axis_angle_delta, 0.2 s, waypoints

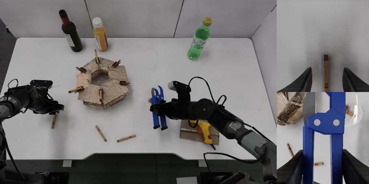R 257 -84 141, 30 57 -77, 4 -81 -58, 46. L 279 344 53, 12 -1 -99, -6 -100 0, 40. Camera -5 -8 859, 42 0 -91, 1 -100 0

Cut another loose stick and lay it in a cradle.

right position: 0.0 0.0 0.0; rotation: -0.85 -0.52 -0.05 0.5
left position: 0.0 0.0 -0.6; rotation: -0.22 0.48 0.85 0.6; gripper: 2.9
